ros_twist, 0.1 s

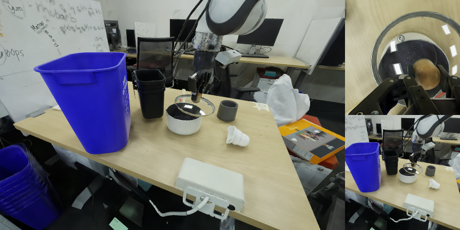R 665 46 169, 5 5 -100, -21 98 4, 37. Camera 333 447 397, 65 -54 -53, -63 -78 2

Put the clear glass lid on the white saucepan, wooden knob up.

twist: {linear: {x: 0.039, y: 0.003, z: 0.006}, angular: {x: -0.02, y: 0.22, z: -0.04}}
gripper: {position: 0.000}
